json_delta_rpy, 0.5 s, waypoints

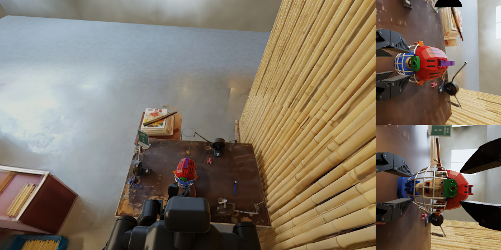R 359 27 56, 99 -11 -10, -11 -99 0, 52. L 341 34 194, 81 -15 -57, -18 -98 1, 52. Camera -99 -3 1261, 66 1 -75, 5 -100 2

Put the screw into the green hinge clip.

{"right": {"position": {"x": -11.1, "y": 2.6, "z": 1.5}, "rotation": {"roll": 0.0, "pitch": -0.1, "yaw": 0.4}}, "left": {"position": {"x": -0.5, "y": -0.1, "z": -0.1}, "grip": 0.49}}
